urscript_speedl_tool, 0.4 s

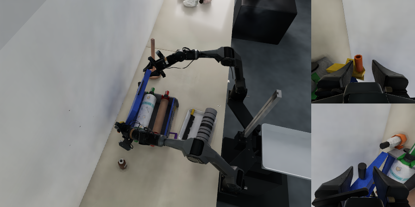R -49 977 850, -84 53 -10, 54 83 -14, 43. L -200 1083 527, -67 56 49, -58 -81 14, 42. Camera 1234, 0 84 54, 100 0 0

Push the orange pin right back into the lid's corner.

speedl(in_tool([0.000, -0.001, 0.001, 0.01, 0.01, 0.00]), a=5) # right
rq_move(255) # right
speedl(in_tool([0.001, 0.001, 0.000, 0.00, 0.00, 0.00]), a=5) # left
rq_move(148) # left
